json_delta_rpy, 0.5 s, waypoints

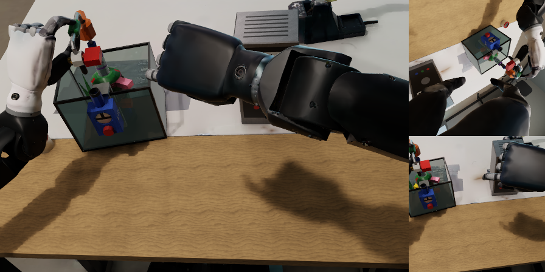R 401 -14 324, 41 52 -75, -8 84 54, 38, tips -19 73 181, -21 134 190, -26 87 129, -44 91 126, -64 96 121. L 548 204 305, 86 -50 -7, 2 -10 99, 17, tips 11 99 157, 9 149 162, 19 114 109, 37 109 105, 54 114 103. Camera 12 -189 710, 60 23 -76, 19 -97 -14

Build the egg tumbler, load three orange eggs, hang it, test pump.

{"right": {"position": {"x": 0.3, "y": 0.0, "z": 0.1}, "rotation": {"roll": 0.1, "pitch": 0.0, "yaw": -0.1}, "grip": 0.50, "thumb": {"thumb_x": 0.0, "thumb_y": 0.5, "thumb_z": -0.1}, "index": {"index_x": 0.0, "index_y": -0.2, "index_z": 0.0}}, "left": {"position": {"x": 1.3, "y": 1.8, "z": -12.8}, "rotation": {"roll": -0.1, "pitch": 0.5, "yaw": 0.1}, "grip": 0.00, "thumb": {"thumb_x": 0.0, "thumb_y": -0.3, "thumb_z": 0.1}, "index": {"index_x": 0.0, "index_y": -0.3, "index_z": -0.1}, "ring": {"ring_x": 0.0, "ring_y": 0.0, "ring_z": -0.1}}}
